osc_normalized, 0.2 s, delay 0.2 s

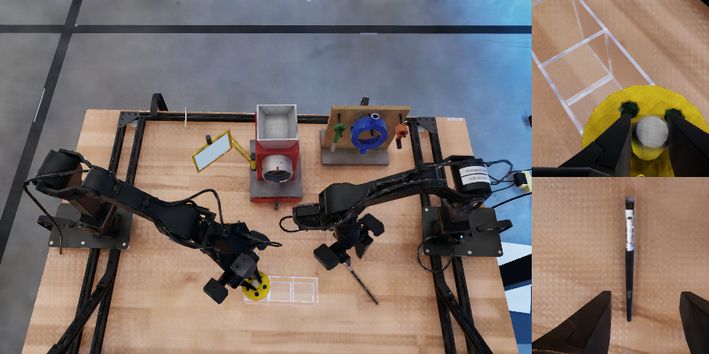R -83 -200 61, -40 -29 -87, 57 -82 1, 30. L -159 48 118, -43 -57 -70, -80 60 0, 17. Camera -308 19 1022, 43 1 -91, 2 -100 0

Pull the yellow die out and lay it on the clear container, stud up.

[-0.051, -0.018, -0.097, -0.013, 0.000, 0.002, 0.35, 0.000, 0.000, 0.000, 0.000, 0.000, 0.000, 1.00]
